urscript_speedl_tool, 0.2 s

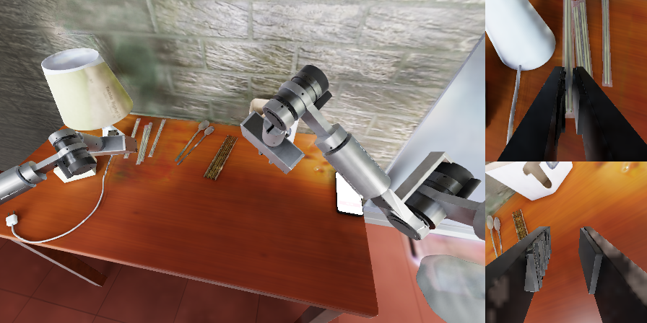R 60 461 438, 4 85 53, 72 35 -61, 28. L -418 558 565, -7 77 64, 100 0 10, 7. Base. Head 6 48. Camera 621, -2 74 67, 100 2 0

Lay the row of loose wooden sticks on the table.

speedl(in_tool([-0.001, -0.001, 0.000, 0.00, 0.00, 0.00]), a=5) # right
rq_move(157) # right
speedl(in_tool([-0.101, 0.243, -0.016, -0.17, -0.13, 0.32]), a=5) # left
rq_move(255) # left
set_base([0.000, 0.000, 0.00])
set_head([0.00, 0.00])
